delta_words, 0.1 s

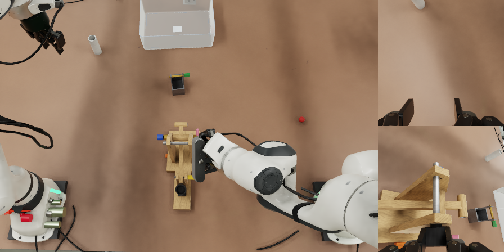R 19 949 377, -47 70 54, 0 -62 79, 28. L -458 824 669, 1 100 0, 91 -1 -41, 54. Camera 1154, -1 91 42, 100 1 0

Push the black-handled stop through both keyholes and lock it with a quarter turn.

R right 6 down 3 away 1 tipaway 16 ccw 1 close 28 L right 0 close 1
